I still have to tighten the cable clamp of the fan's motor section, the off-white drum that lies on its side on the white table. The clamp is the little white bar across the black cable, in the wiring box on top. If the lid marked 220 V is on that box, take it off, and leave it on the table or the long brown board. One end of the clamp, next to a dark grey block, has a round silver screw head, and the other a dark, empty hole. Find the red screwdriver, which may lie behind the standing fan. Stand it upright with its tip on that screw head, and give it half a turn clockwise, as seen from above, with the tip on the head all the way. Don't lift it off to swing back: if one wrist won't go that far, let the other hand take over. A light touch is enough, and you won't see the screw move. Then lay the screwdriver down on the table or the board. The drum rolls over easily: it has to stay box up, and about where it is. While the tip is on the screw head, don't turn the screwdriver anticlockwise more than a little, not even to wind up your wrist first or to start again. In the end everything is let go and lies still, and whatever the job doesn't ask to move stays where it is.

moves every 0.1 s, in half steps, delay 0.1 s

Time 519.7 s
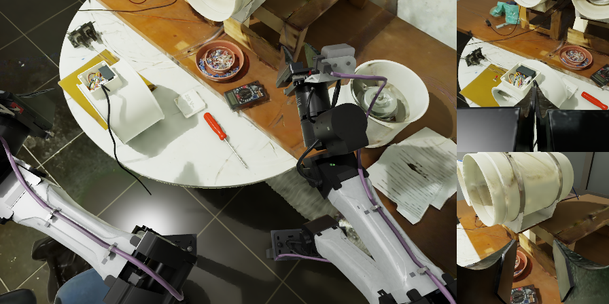C568 R532606349484467593599500517045 L415612326524501597597498476000

L494504501
L496504500
L498506502
L498506502
L498504502
L498506500
L500504500
L500504500
L500504500
L500504500
L500504500
L500504500
L500504500
L500504500
L500504500500500498540
L500504500500500498540
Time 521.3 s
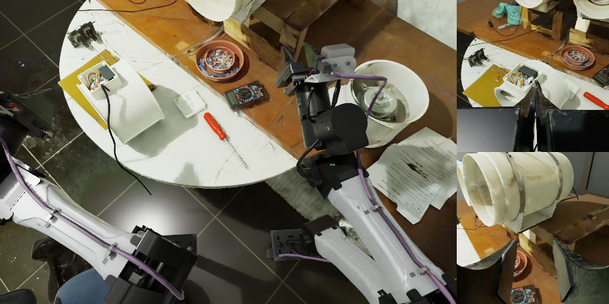C568 R532606349484467593599500517045 L415612326524501597597499476011

L500504500500500498539
L500500500500500500511
L500498500500500500506
hold
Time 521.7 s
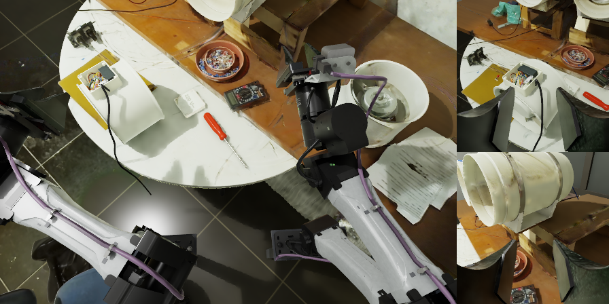C568 R532606349484467593599500517045 L415613326524501597597498476050

hold
hold
hold
hold
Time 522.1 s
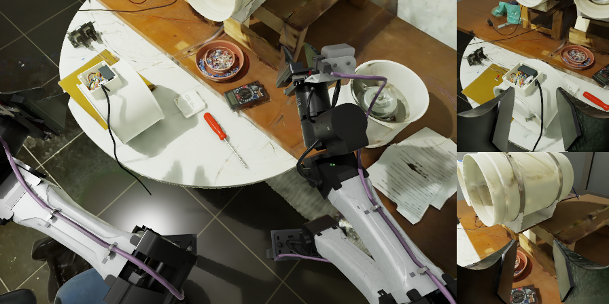C568 R532606349484467593599500517045 L415613326524501597597498476050

hold
hold
hold
hold
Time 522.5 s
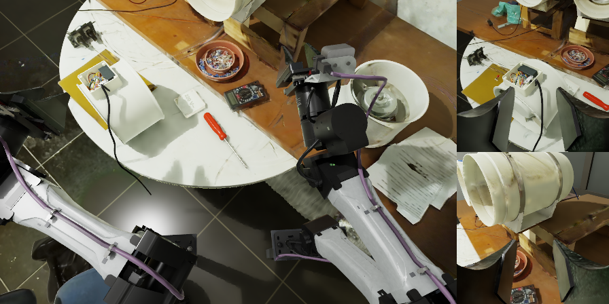C568 R532606349484467593599500517045 L415613326524501597597498476050

hold
hold
hold
hold
